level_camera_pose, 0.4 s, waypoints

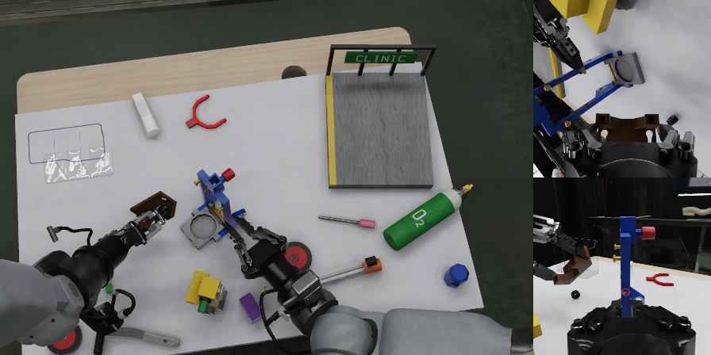R -66 1202 373, -62 26 74, 77 0 64, 12. L -189 1185 378, 40 62 68, -73 66 -17, 79. Camera 1270, 0 94 35, 100 0 0
R484801343438526574577500564012 L453796345540562568427566483079

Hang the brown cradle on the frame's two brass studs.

R484801343438526574577500564000 L459793343550557565415548522037
